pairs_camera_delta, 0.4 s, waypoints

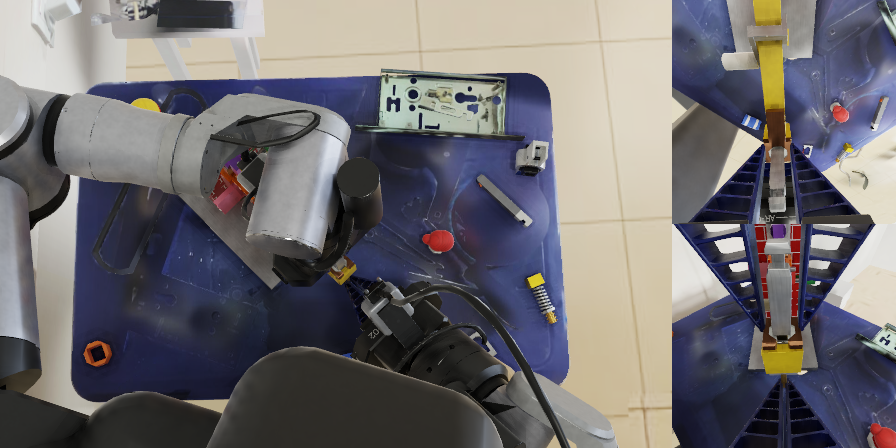R 18 71 1031, -62 -52 58, 70 -70 13, 5. L -3 40 974, 7 24 97, 71 -69 12, 26. Camera 1166, 0 -18 -98

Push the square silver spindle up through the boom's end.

R: position x=-2 y=+1 z=+6 rotation rx=+1.6 ry=-1.4 rz=+0.2 grip=-5 | L: position x=+0 y=+3 z=+4 rotation rx=+1.0 ry=-1.2 rz=+0.4 grip=-26
